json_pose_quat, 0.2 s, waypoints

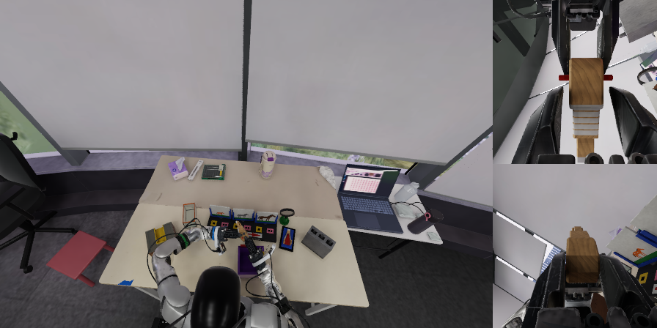R 274 -63 188, 75 56 34, 50 -15 -85, 26. L 287 -35 189, -1 -98 18, 50 -16 -85, 40. Camera -56 -62 1019, 67 3 -74, 8 -100 3
{"right": {"position": [0.274, -0.063, 0.188], "rotation": [0.635, -0.558, 0.141, -0.514], "gripper": 0.026}, "left": {"position": [0.287, -0.035, 0.189], "rotation": [0.193, 0.169, 0.619, -0.742], "gripper": 0.040}}

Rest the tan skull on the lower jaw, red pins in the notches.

{"right": {"rotation": [0.636, -0.558, 0.142, -0.514], "gripper": 0.000}, "left": {"position": [0.286, -0.024, 0.187], "rotation": [0.194, 0.174, 0.620, -0.741]}}
